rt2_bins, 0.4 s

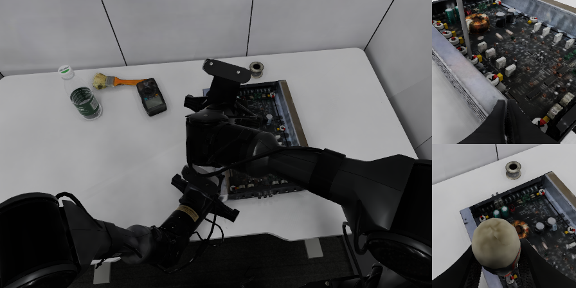R 382 -89 220, 75 -24 -62, -36 -93 -7, 28. L 272 -61 62, 72 -53 -45, -60 -80 0, 0. Camera 16 -33 700, 48 -4 -87, -9 -100 0

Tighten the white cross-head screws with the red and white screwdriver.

0 128 128 127 127 129 128 255 128 128 128 127 128 128 255
